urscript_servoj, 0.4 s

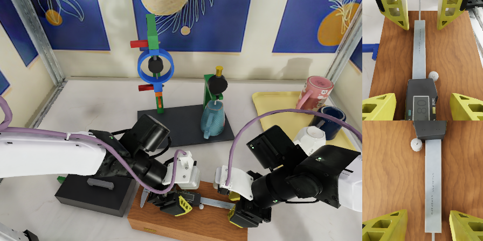R joints 39 64 36 -39 -20 -36, 153 -111 84, 7 50 -86, 98 -17 -2, 38. L joints -44 88 45 -13 39 44, 171 -12 89, -15 -75 -65, -98 18 1, 50. Camera -81 -9 606, 70 4 -71, 5 -100 -1
servoj([0.6744, 1.1197, 0.6355, -0.6774, -0.3535, -0.6366]) # right
rq_move(151) # right
servoj([-0.7747, 1.5335, 0.7817, -0.2287, 0.6885, 0.7650]) # left
rq_move(117) # left

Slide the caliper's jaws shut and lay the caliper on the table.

servoj([0.6820, 1.1222, 0.6422, -0.6698, -0.3297, -0.6418]) # right
rq_move(152) # right
servoj([-0.7901, 1.5508, 0.7819, -0.1937, 0.6602, 0.7415]) # left
rq_move(121) # left
